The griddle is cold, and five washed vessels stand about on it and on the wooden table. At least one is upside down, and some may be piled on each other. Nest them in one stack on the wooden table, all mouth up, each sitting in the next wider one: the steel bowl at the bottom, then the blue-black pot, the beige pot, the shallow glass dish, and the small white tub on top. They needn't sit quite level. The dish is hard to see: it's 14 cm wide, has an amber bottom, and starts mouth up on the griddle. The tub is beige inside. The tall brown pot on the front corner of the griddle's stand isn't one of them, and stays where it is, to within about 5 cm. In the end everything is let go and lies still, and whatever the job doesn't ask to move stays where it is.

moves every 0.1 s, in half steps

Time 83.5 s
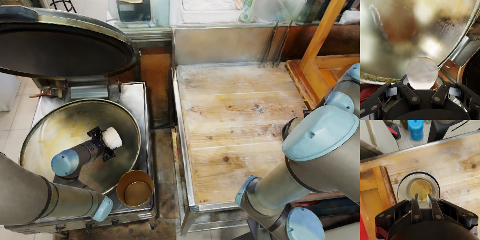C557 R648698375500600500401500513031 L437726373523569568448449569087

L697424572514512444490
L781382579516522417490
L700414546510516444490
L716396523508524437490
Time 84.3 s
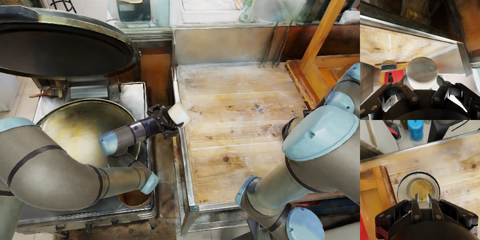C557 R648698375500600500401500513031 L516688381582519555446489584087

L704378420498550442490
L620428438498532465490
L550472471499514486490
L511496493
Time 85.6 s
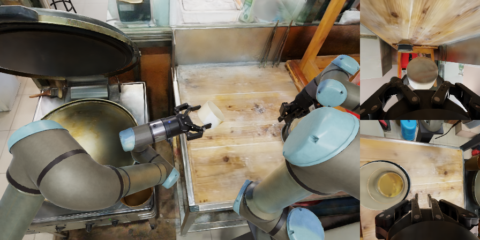C557 R615695382470595494405470491031 L537675372592500538462500592086

R253446513491460565500
R258432500490464564500
R280424492489470558500
R314426485489476548500
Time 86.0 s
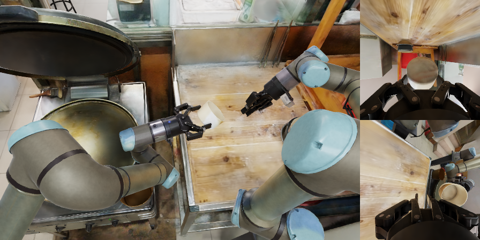C557 R572683382439576478428435476031 L537675372592500538462500592086

R359440483489484535500
R412460488492490522500
R461482494497496510500
R493494499
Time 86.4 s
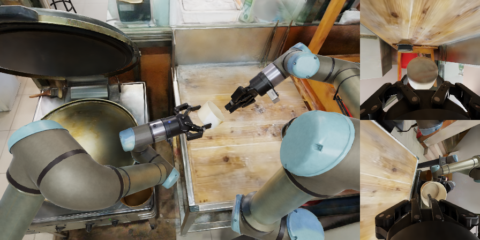C557 R557676380431566471439425475031 L537675372592500538462500592086

R500500500
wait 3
R482518493
R450548482
R439560476
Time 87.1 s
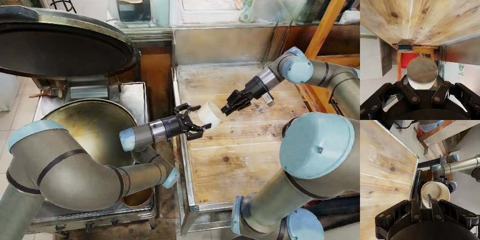C557 R552681378431566471439425475031 L537675372592500538462500592086

R461538484
R488510496
hold
hold
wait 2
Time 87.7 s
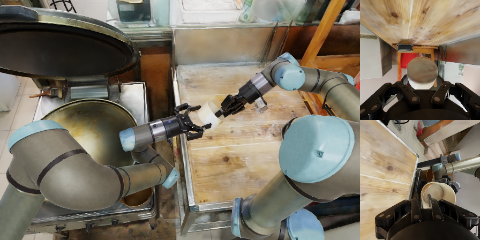C557 R549684377431566471439425475031 L537675372592500538462500592086

R500500500500500500469
R500500500500500500469
R500500500500500500470
R500500500500500500485
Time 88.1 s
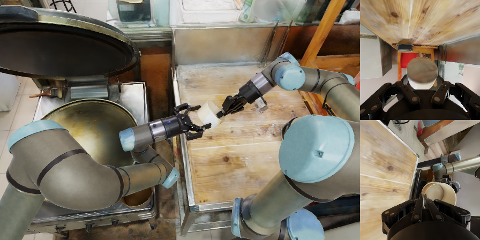C557 R549685377431567471439425475006 L537675372592500538462500592086

R498500499500500500493
R498500499500500500493
R498500499500500500493
hold
L503502500500500500514
hold
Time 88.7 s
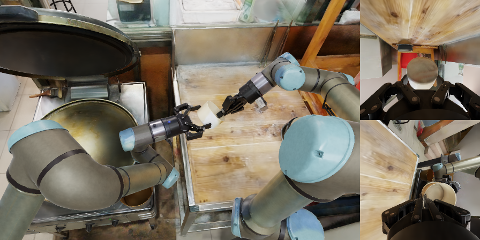C557 R549685377431567472438425475006 L537675372592500538462500592086

hold
hold
hold
hold
L483500492
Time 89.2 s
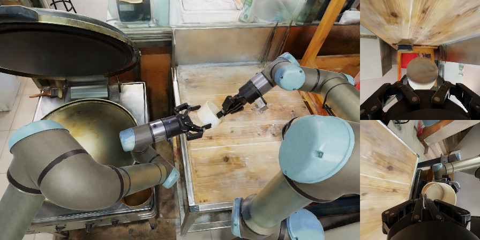C557 R549684377431567471439425475006 L537675372592500538462500592088

L452500479
L439498474
L459494484
L485494496
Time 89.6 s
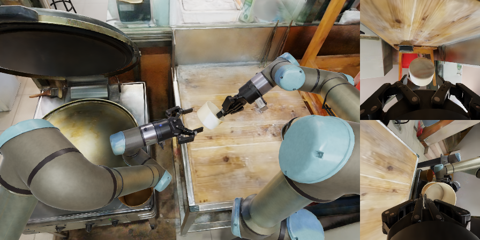C557 R548685377431567471439425475006 L529675368592500538462500592088

L497496500
L497496500
L498496499
L498496499
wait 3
R522502508503502497493
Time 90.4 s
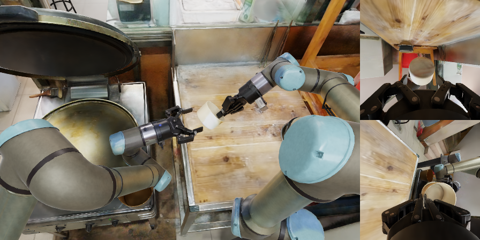C557 R549685377431567472438425475006 L529675368592500538462500592088

R585508528511504486493
R675516551521510471493
R761516559528514453493
R825510547528520440493
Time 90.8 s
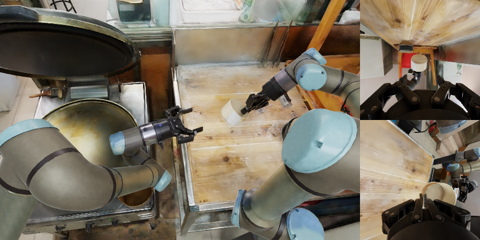C557 R583687385445583486423444471006 L529675368592500538462500592088

R721502522516514459493
R737492499512518456493
R766478474508520449493
R735480474508518455493
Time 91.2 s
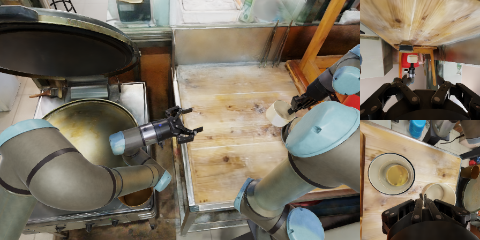C557 R631686384473596498406473477006 L529675368592500538462500592088

R697474457502518460493
R672472446499516466493
R670470442496518466493
R574482472499508486493
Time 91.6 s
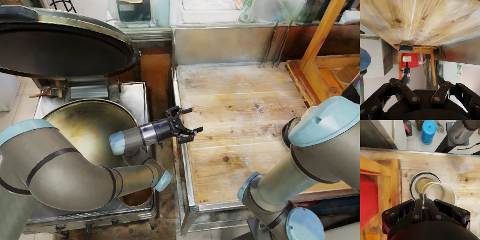C557 R660681376493600499401493487006 L529675368592500538462500592088

R518494494
hold
hold
hold
R503530503
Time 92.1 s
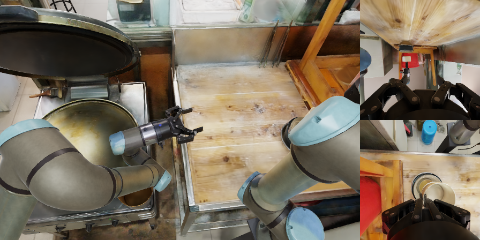C557 R662681375494600499401494488006 L529675368592500538462500592088

R506594505
R503652500
R497640495
R495576493
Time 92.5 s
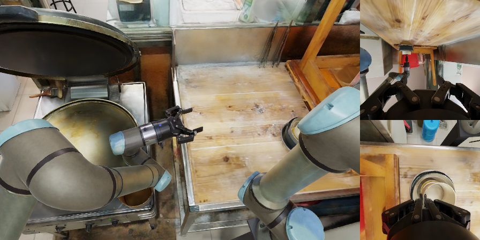C557 R662703375494600499401494488006 L529675368592500538462500592088

R498522499
hold
hold
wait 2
R500500500500500500521
